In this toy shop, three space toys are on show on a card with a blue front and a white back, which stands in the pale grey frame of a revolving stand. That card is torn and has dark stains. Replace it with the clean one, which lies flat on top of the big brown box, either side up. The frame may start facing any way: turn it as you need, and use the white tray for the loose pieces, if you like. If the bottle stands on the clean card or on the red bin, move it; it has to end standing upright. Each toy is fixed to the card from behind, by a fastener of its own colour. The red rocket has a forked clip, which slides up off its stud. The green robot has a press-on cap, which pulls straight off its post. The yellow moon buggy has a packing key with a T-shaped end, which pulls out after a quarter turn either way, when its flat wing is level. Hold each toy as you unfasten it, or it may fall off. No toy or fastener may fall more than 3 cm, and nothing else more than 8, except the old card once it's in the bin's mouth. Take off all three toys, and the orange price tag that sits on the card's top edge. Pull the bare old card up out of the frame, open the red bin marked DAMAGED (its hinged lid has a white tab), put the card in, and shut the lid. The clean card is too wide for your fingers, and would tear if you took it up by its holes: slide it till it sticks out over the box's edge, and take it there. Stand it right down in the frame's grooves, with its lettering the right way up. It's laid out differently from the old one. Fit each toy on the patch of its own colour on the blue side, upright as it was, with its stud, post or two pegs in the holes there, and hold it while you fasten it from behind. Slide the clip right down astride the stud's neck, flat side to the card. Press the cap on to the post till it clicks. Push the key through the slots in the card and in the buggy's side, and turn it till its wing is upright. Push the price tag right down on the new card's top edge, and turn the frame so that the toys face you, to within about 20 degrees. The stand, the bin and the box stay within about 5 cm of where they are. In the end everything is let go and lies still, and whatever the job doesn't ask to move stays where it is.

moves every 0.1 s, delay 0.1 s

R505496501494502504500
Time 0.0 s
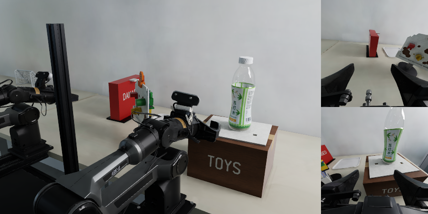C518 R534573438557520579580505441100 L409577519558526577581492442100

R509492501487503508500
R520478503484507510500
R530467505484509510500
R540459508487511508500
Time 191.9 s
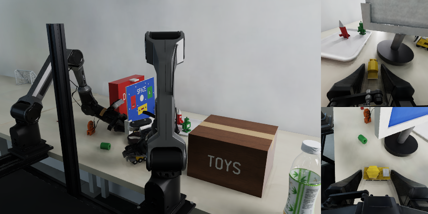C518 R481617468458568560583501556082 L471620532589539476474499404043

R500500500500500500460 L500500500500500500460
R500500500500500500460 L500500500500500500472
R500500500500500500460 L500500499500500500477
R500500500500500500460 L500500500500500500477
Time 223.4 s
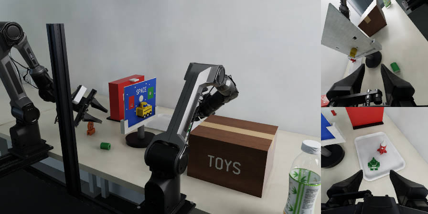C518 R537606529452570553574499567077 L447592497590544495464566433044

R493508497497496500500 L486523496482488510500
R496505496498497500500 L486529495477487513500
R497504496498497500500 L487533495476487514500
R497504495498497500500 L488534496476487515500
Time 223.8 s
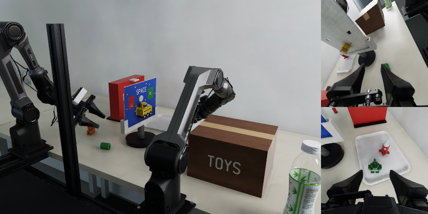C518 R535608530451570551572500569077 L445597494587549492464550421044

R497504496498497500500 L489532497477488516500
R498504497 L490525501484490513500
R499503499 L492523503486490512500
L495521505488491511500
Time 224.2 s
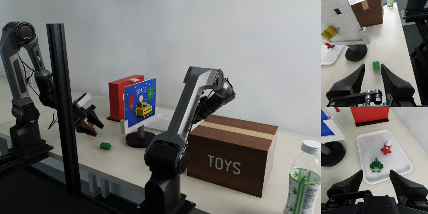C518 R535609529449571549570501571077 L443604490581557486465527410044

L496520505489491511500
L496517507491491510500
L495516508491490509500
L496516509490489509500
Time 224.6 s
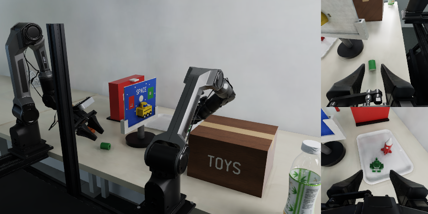C518 R534609529449571549570501571077 L443608489577561481466515407044

L496516509490489510500
L497515509490489510500
L496513509494491508500
L495510508497493506500
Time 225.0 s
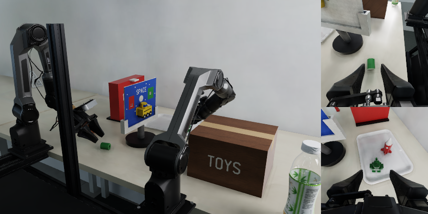C518 R535609529449571549570501571077 L443611489575563479471503404044

L495508508499494505500
L495507508499494505500
L495507509499494505500
L495507509500494504500
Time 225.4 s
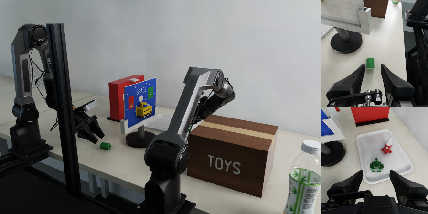C518 R535609529449571549570501571077 L443612489574564479472501404044

L496505508500495503500
L497503505500497502500
L497503502
L498502500
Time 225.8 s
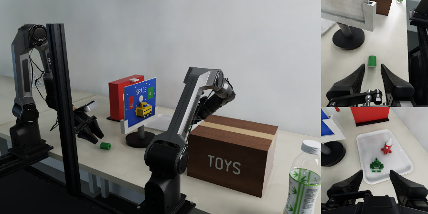C518 R535609529449571549570501571077 L442613491573566482476500403044

hold
hold
hold
R497506503503501503488 L504506499
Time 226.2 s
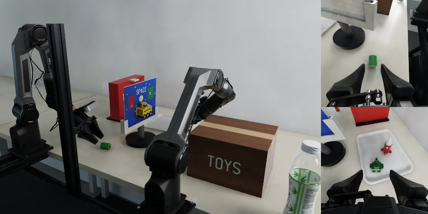C518 R535609529449571549570501571077 L442613491572567482476500403044

R495512506506501506488 L508510498500499501500
R494513506506501506494 L510508499
R495513507504501503500 L513505499
R497510507 L514503499
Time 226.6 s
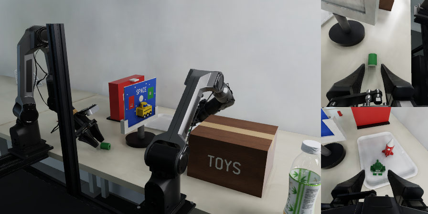C518 R532612530445566551570502572065 L443617490570569483478498402044

R497508507 L514502499501501497500
R498507508 L514501499501501497500
R497506508 L513501499501501497500
R497505509 L513501499501501497500
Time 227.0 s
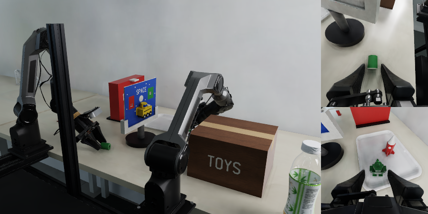C518 R531615531445566551570503571065 L445620490570570483479498402044

R497505509 L513501499501501496500
R499503508 L512499499501501496500
R500501506 L510497500501501496500
R502499505 L508496500501501497500
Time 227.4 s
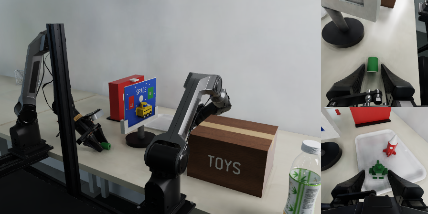C518 R530617532445566551570503571065 L447621490570570484479498402044

R502498505 L507496500501501497500
R502499504 L506496499501502497500
R502499504 L506496500501502497500
R502499503 L505496500
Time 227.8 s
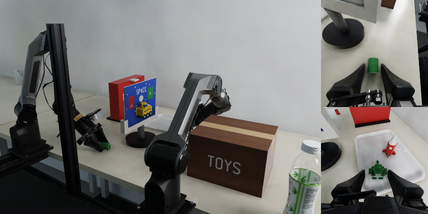C518 R530617533445566552570502571065 L448621490571569484479499402044

R501499502 L503498499
L502499499
hold
hold
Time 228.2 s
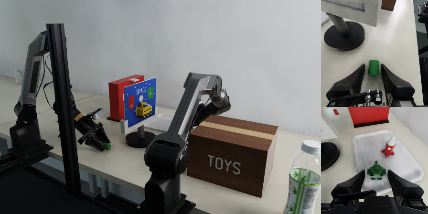C518 R530617533446565553571501571065 L449621490572568484478500402044

hold
hold
R500500500500500500460 L499500499500500500460
R500500500500500500460 L499500499500500500460
R500500500500500500460 L500500499500500500471
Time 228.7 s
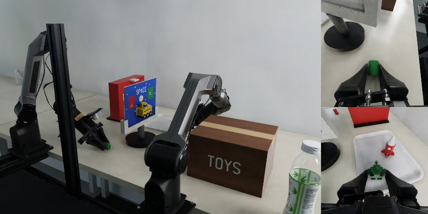C518 R530617533446565553571501571047 L449620490572568484478500402027

R500500500500500500460 L499500500499500500476
R500500500500500500460 L499500500499499500476
R500500500500500500460 L499500500499499500476
R495481495499499501490 L500483501501500499490
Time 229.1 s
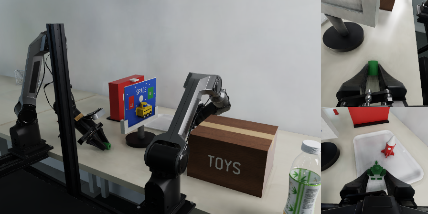C518 R530617533446565553571501571044 L449620489572568483477500403026

R491462490498498502490 L500466502503501497490
R483449476497497504490 L506456512508503493490
R476446464496496505490 L511456523513503490490
R475450456496497505490 L519457538517503489490
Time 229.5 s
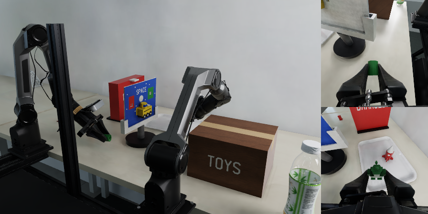C518 R528605531445565553570502571044 L451610491576563484474506404026

R477454453496498504490 L525457547519502488490
R478454453497498502490 L527458553520501490490
R478454453 L527460554520502491490
R471455462500495500490 L527460555520502493490
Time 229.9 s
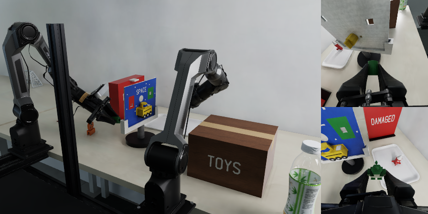C518 R520589518442564550568505573044 L459596505583555492472529409026

R463458471502492500490 L527459555521503494490
R459472490502490499490 L523465547519503496490
R456484503501489499490 L520472539517503498490
R458493512501490500490 L517477533515503499490
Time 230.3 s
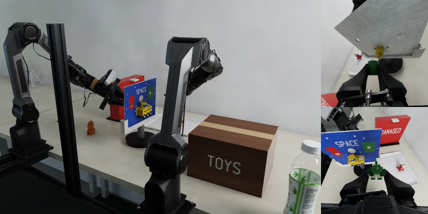C518 R509576512439563549563501578044 L469583520588548498470552420026

R474496509500494500490 L510485524509501500490
R488500503499497500490 L511486520510502500490
R497501500 L513486517511503501490
L515484517512504501490
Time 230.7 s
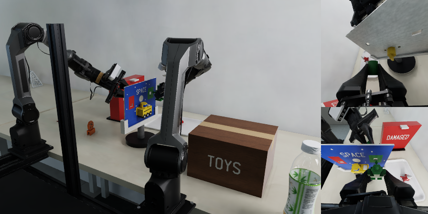C518 R500574514436563545557499582044 L474578527588547499466562429026

R501501499 L510488514509502501490
R501502499 L510493506506501501490
R501502498 L511497502504501501490
R501501498 L512497501504501501490
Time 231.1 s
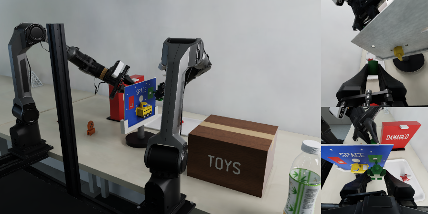C518 R500574515436563545557499582044 L477574529588547498462568438026

L510497502504501501490
L509497502504500501490
L509497502503500501490
L509496502503499501490
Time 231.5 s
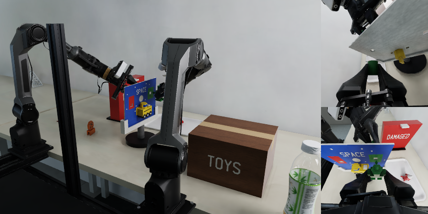C518 R500574514436563544557500582044 L481574527588548496459570442026

L508496503503499501490
L505497505502498500490
L503498506
L502498507501497500490
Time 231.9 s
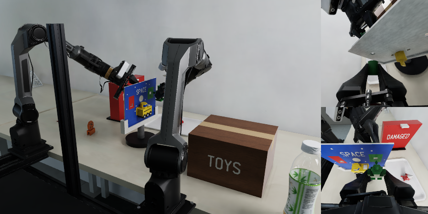C518 R500574514436563544557500582044 L483574526587549495457571444026

L501497507501497500490
L501497507501497500490
L501497507501497500490
L501497505
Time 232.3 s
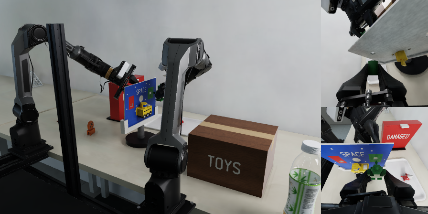C518 R500574514436563544557500582044 L483574527587549496457571444026

L501498503
L500499501
L500499500
hold
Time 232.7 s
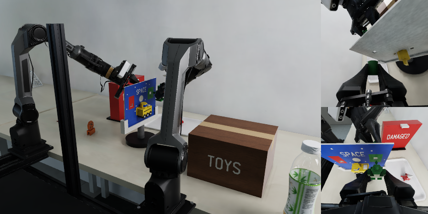C518 R500574514436563544557500582044 L483574528587549498458571444026

hold
R497501501 L500500498499500498490
R494502502 L499502497498500497490
R493503502499499499490 L499502496498500497490
R495502502 L498504496
R496502503 L498504496
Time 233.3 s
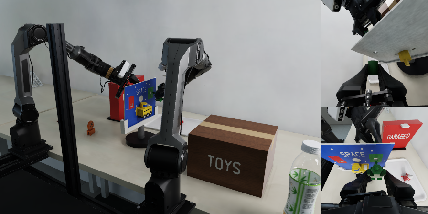C518 R500574514436564543557501582044 L483573528588547499460572443026

R498501502 L498503496
R498501502 L498503496
R498500502 L498503496
R498500502 L498503496
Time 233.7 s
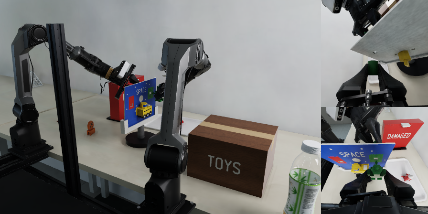C518 R500575514436564543556501583044 L483574528588547498461572443026

R498500501 L499502498
hold
hold
hold
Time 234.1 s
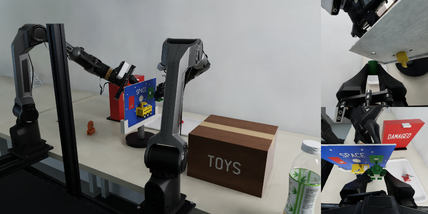C518 R499575514436564543556501583044 L483574527588547497460572443026

hold
R500500501
R499500501
R498500502
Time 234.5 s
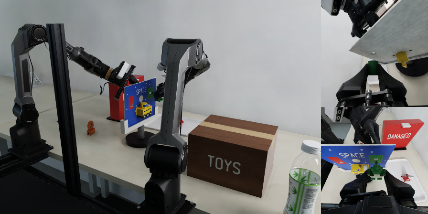C518 R499575515436564543556500583044 L483574527588547497460572443026

R497500502
R497500502
R498500503
R497500504
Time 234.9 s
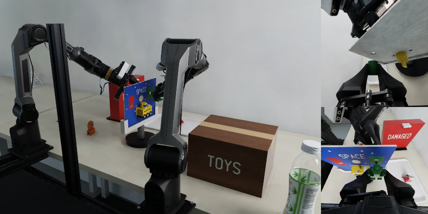C518 R498575515436564543556501583044 L483574527588547497460571443026

R496499505
R494499505
R494499505
R494499505
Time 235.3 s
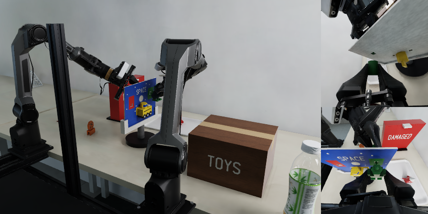C518 R496575516436564543556501583044 L483574527588547497460571443026

R494499506
R496498504
R499499503
R501499502
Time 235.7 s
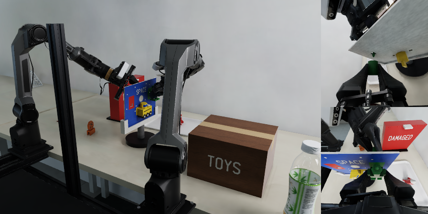C518 R495575517436564543556501583044 L483574527588547497460571443026

R501499501
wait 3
L504501498
L507502496
R500500501 L510503495
L508501497
L505500500
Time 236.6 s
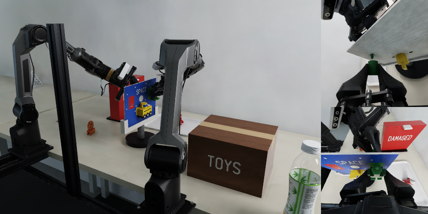C518 R495575518437564543556500583044 L484575526588547496460571442026

L503498502
L504498502
L505498501
L506498500
L507497500
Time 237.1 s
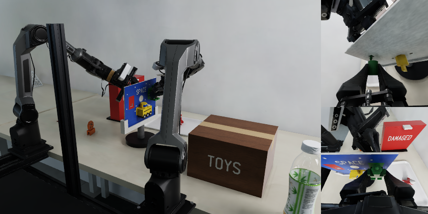C518 R495575518437564543556500583044 L485576525588547496460570441026

R499498500 L508495499
R499496501 L509494499
R497496502 L509493499
R495496502 L509493498
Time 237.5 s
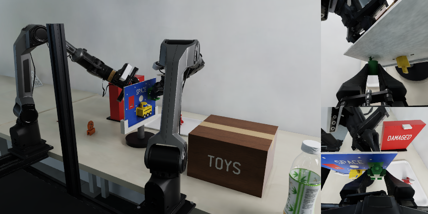C518 R495575518437565543557500582044 L486576525588547497460571442026

R493497502 L509494496
R491498502 L509495495
R491499503 L509496495
R491499503 L509496495
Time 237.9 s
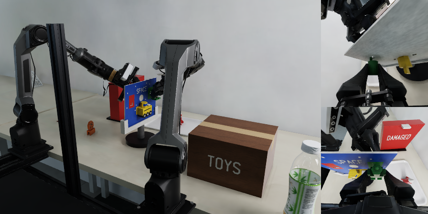C518 R496574518438565543557500582044 L487576525588548498460571442026

R489499502 L508497493
R488499501 L507496492
R489500501 L507497492500503498490
R489500502 L508497493500503498490
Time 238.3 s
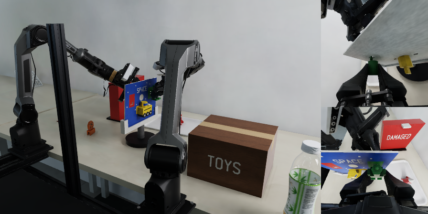C518 R496575518438565543557500582044 L487576526588548499461571441026

R488501501 L507498491500503498490
R487501499501498503490 L506498490500503498490
R487500500501498502490 L506497490500503499490
R487500501 L507497490500503499490
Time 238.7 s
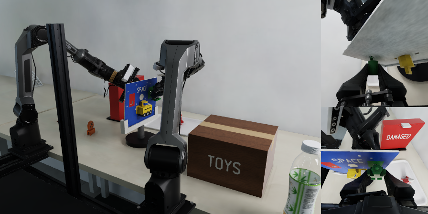C518 R496575519438565543557500582044 L487577526588548500461571442026

R486499501 L508496489499503499490
R484498502 L509495488499503499490
R484498502 L509495488499503499490
R485497502 L509494488500503499490
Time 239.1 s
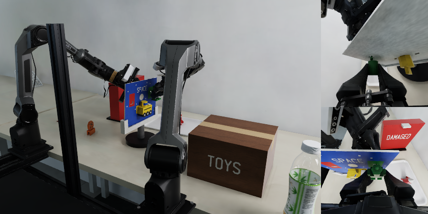C518 R496575519438565543557500582044 L487577526588548500461571441026

R487497500 L507494490500503499490
R489498499 L505494491500504499490
R489498499 L505494491500504499490
R489498499 L505494490501504499490
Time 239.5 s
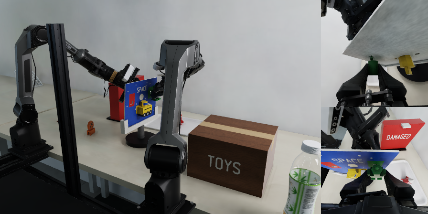C518 R496575519438565543557500582044 L487577526588548500461571441026

R489498499 L505494490500504498490
R489498499 L505494490500504498490
R489498499 L505494490501504498490
R490498499 L505494490500504498490
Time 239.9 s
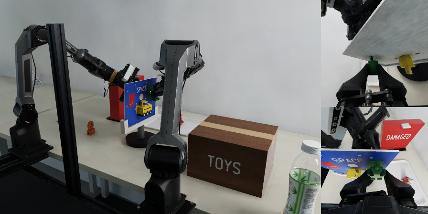C518 R496575519438565544558500582044 L487577527588548500461571441025

R491498500 L506494489500504498490
R492498500 L506494489500504498490
R492498499 L506494489500504498490
R494498498 L502494492500504499490
R495498497 L499494494500504499490
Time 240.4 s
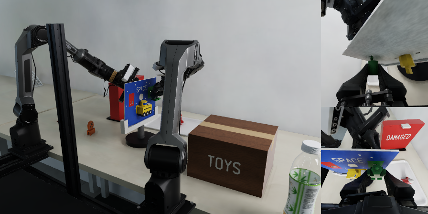C518 R495575519438565544558500582044 L487577527588548500461571441025

R496498496 L498495496499504498490
R499498496 L497495497499503498490
R502498496 L496495498
R503497496 L497496498
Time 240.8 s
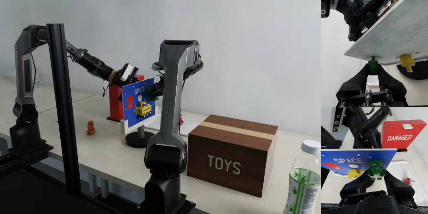C518 R494575519437564543557500582044 L486576527588547498461571441025

R503497496 L497495496
R503497496 L497493493
R504497495 L497494494
R504497495 L498494495
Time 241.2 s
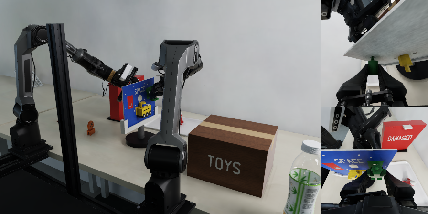C518 R494575519437564543557500582044 L485576526588547496460571442025

R503498496 L499494496
R502499497 L499495496
R502500498 L499495497
R502500499 L499496498
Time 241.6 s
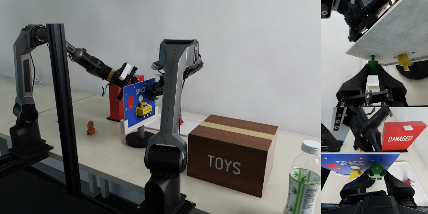C518 R494575518436564543556500583044 L485575526588547496460571442025

L500497499
hold
hold
hold
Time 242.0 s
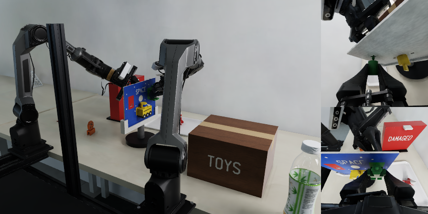C518 R494575518436564543556500583044 L485575526588547496460571442025

hold
L501500499
L502500499
L502500498
L503500498
L504500498
L504500498
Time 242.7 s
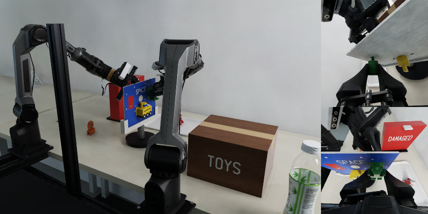C518 R494575518436564543556500583044 L485575525588547496460571442025

L505499499
L505499500
L505500500
L504499501
